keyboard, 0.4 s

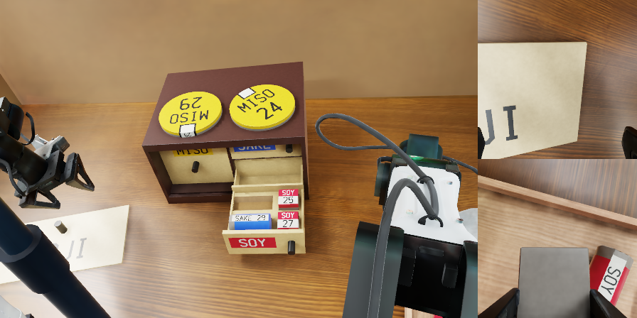R 236 600 314, 51 86 -3, -1 -3 -100, 37. L -441 587 532, 31 94 11, 94 -33 13, 85. Camera 700, -12 71 70, 99 16 0

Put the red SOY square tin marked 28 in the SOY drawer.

R> a41 r24 w9 i2 q2 j11 x37 L> d36 r21 s4 i6 q2 l9
